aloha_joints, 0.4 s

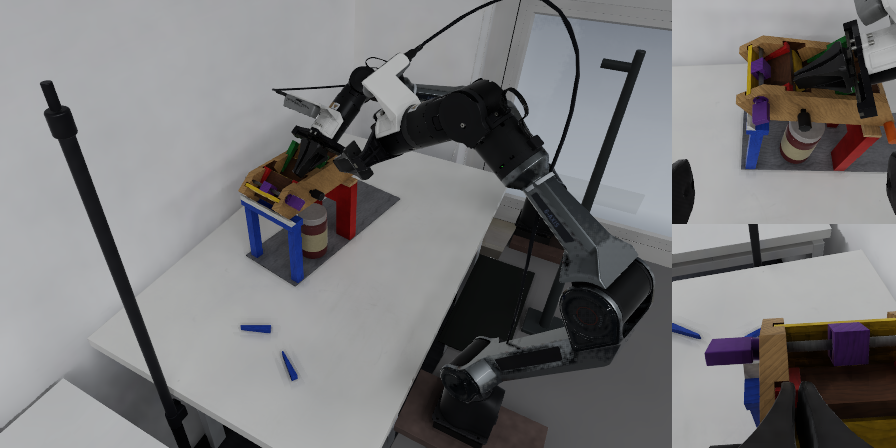R joints 30 129 -133 47 61 -57, 435 111 256, 18 81 -55, 97 -23 -2, 0. L joints -20 58 -83 -1 64 -16, 259 204 404, 77 -26 -58, -17 -97 19, 88. Camera -27 787 775, 38 -68 -63, -87 -49 0
[-0.342, 1.010, -1.444, -0.019, 1.110, -0.280, 1.00, 0.517, 2.260, -2.317, 0.812, 1.056, -0.996, 0.00]

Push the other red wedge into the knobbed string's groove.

[-0.342, 1.010, -1.444, -0.019, 1.110, -0.280, 1.00, 0.519, 2.274, -2.336, 0.807, 1.048, -1.005, 0.00]
